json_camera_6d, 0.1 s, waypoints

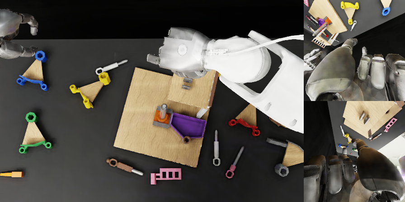R 35 -89 785, -17 -3 99, 82 55 16, 30, tips -50 -75 196, -46 -113 196, -26 -77 96, -8 -80 90, 10 -86 79. L -291 -148 826, 26 17 95, -10 -98 20, 30, tips -48 76 194, -46 114 194, -25 79 99, -6 81 93, 14 87 84. Camera 1030, 0 -20 -98
{"right": {"position": [0.035, -0.089, 0.785], "rotation": [0.542, -0.837, 0.070, 0.823, 0.546, 0.157], "gripper": 0.030, "thumb": [-0.050, -0.075, 0.196], "index": [-0.046, -0.113, 0.196], "middle": [-0.026, -0.077, 0.096], "ring": [-0.008, -0.080, 0.090], "little": [0.010, -0.086, 0.079]}, "left": {"position": [-0.291, -0.148, 0.826], "rotation": [-0.960, 0.146, 0.240, -0.099, -0.975, 0.198], "gripper": 0.030, "thumb": [-0.048, 0.076, 0.194], "index": [-0.046, 0.114, 0.194], "middle": [-0.025, 0.079, 0.099], "ring": [-0.006, 0.081, 0.093], "little": [0.014, 0.087, 0.084]}}

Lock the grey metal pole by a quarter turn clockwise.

{"right": {"position": [0.012, -0.022, 0.796], "rotation": [0.164, -0.986, -0.038, 0.980, 0.158, 0.118], "gripper": 0.032, "thumb": [-0.050, -0.075, 0.196], "index": [-0.046, -0.112, 0.196], "middle": [-0.026, -0.077, 0.096], "ring": [-0.008, -0.080, 0.090], "little": [0.010, -0.086, 0.079]}, "left": {"position": [-0.291, -0.148, 0.826], "rotation": [-0.957, 0.150, 0.250, -0.099, -0.974, 0.204], "gripper": 0.032, "thumb": [-0.048, 0.076, 0.194], "index": [-0.046, 0.113, 0.194], "middle": [-0.025, 0.079, 0.099], "ring": [-0.006, 0.081, 0.093], "little": [0.014, 0.087, 0.084]}}
